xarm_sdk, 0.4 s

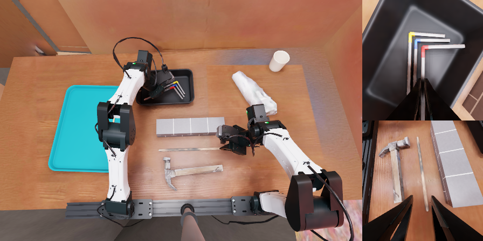R 232 -132 91, 3 60 -80, 98 -16 -8, 34. L 503 124 48, 14 -34 -93, -87 -49 4, 7. Camera 30 30 913, 35 0 -94, -3 -100 -1
right.set_servo_cartesian([232.3, -132.4, 90.6, -174.0, -36.5, 77.2])
right.set_gripper_position(310)
left.set_servo_cartesian([503.0, 124.0, 48.0, 177.4, -21.4, -59.7])
left.set_gripper_position(61)

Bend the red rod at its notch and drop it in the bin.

right.set_servo_cartesian([236.0, -126.2, 85.0, -178.4, -41.5, 88.5])
right.set_gripper_position(318)
left.set_servo_cartesian([511.0, 120.2, 32.3, 178.9, -21.4, -62.2])
left.set_gripper_position(0)
